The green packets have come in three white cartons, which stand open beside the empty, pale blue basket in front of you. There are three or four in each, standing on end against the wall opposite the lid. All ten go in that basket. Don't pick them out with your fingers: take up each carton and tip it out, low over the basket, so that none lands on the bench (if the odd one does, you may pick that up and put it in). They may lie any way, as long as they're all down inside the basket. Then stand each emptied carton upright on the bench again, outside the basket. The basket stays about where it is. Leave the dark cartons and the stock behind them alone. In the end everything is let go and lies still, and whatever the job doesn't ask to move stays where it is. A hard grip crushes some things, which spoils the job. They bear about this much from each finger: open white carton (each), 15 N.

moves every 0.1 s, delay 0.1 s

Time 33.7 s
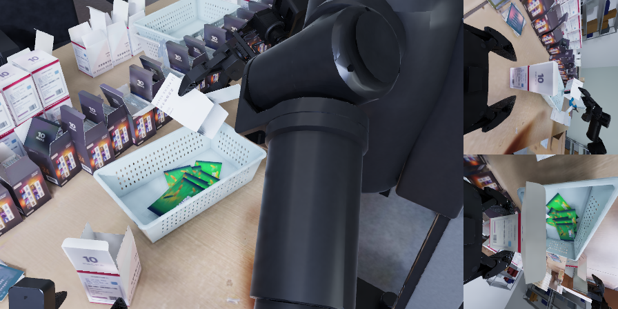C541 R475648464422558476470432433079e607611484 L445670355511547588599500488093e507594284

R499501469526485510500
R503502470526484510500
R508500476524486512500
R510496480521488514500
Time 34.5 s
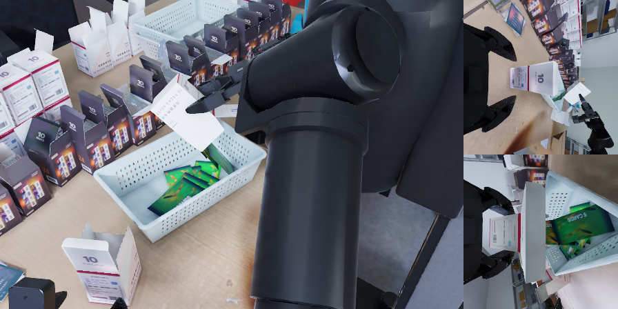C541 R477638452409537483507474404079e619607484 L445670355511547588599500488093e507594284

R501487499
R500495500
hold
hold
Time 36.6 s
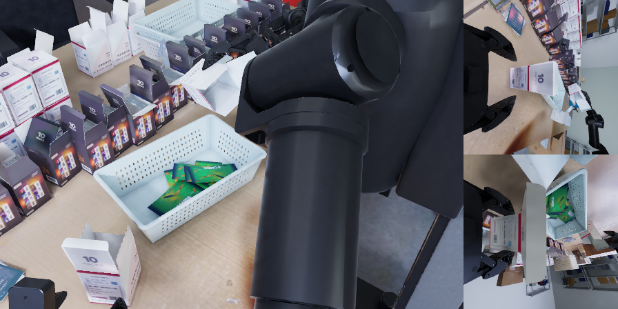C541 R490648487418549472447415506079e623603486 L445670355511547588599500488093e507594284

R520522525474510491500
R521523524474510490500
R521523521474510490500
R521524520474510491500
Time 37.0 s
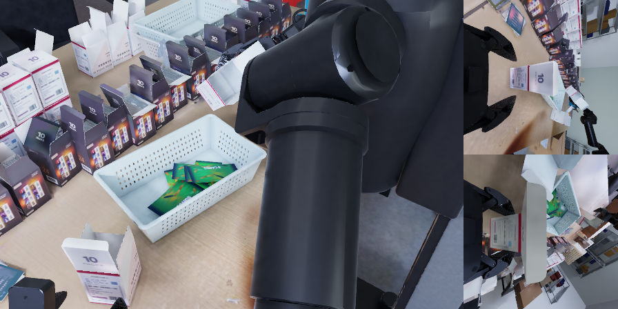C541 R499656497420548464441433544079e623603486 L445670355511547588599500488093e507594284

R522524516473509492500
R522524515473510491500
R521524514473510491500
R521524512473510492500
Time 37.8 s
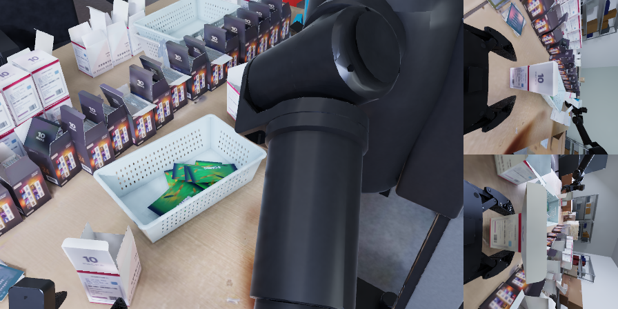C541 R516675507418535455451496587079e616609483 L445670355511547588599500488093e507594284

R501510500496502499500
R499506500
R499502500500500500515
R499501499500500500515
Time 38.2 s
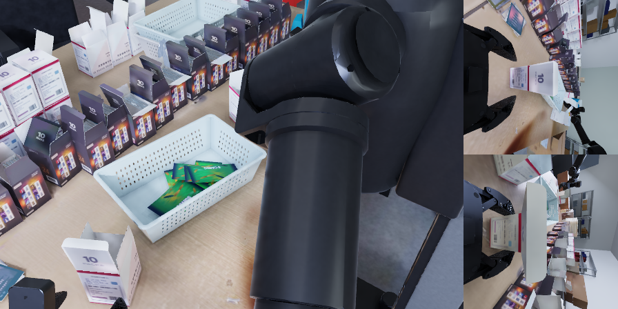C541 R516678507417534455452500588080e614611482 L445670355511547588599500488093e507594284

R499501499500500500512
R500501499500500500506
hold
hold
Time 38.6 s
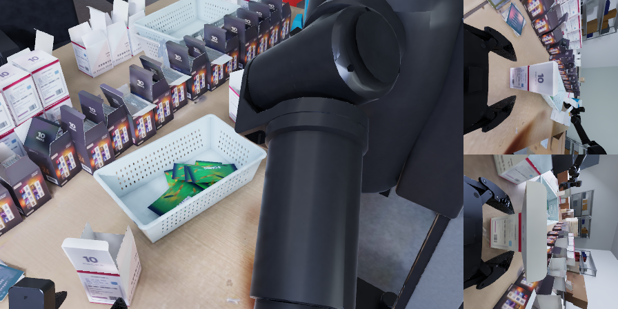C541 R516678507417535455453500588093e614611482 L445670355511547588599500488093e507594284

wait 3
R503499501
R507497503
R514494508
R519491512
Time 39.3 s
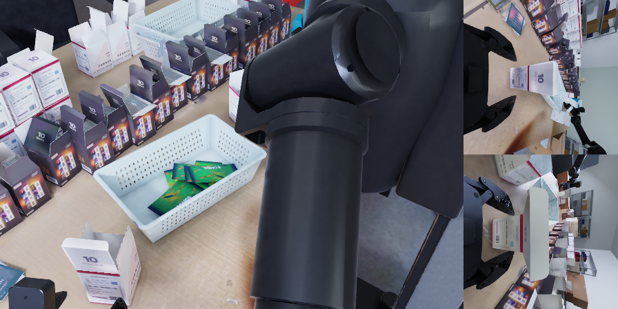C541 R519677508418534455452500588093e615610482 L445670355511547588599500488093e507594284

R527488517
R534486520
R527490516
R516494510
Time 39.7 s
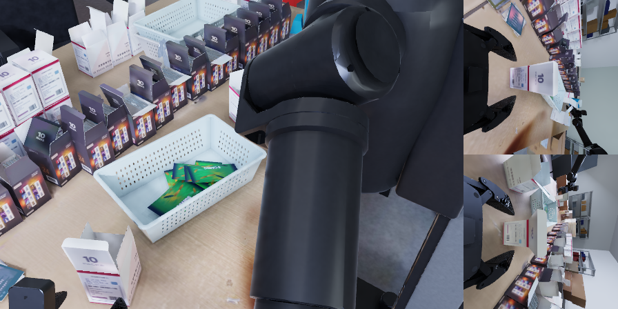C541 R530672514417535455452500588093e619607484 L445670355511547588599500488093e507594284

R506497504
R502498503
hold
hold
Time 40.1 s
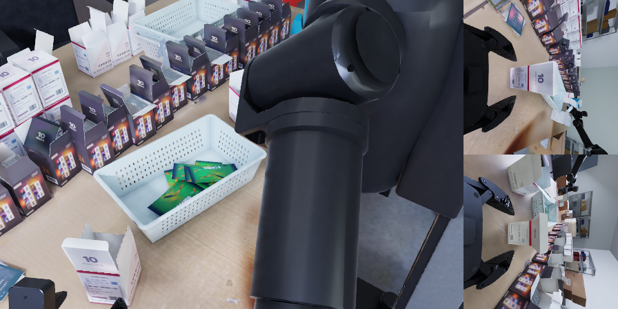C541 R532672515418535455452500588093e621606484 L445670355511547588599500488093e507594284

hold
hold
hold
hold
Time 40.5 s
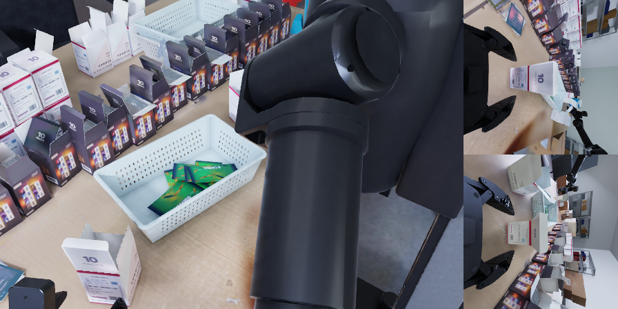C541 R532672515417535455453500588093e621606484 L445670355511547588599500488093e507594284

hold
hold
hold
hold
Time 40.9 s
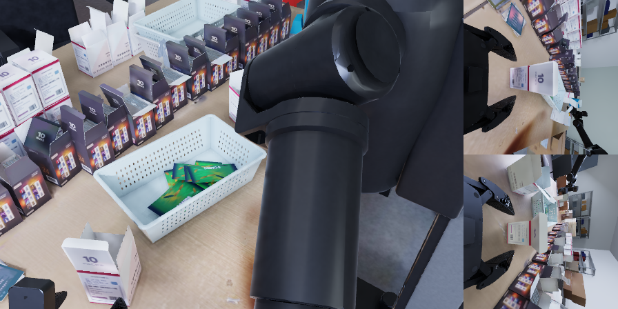C541 R532672515417535455452500588093e621606484 L445670355511547588599500488093e507594284

hold
hold
hold
hold
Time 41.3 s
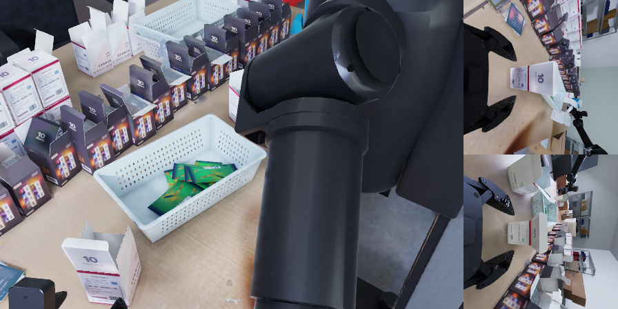C541 R532672515417535455452500588093e621606484 L445670355511547588599500488093e507594284

done
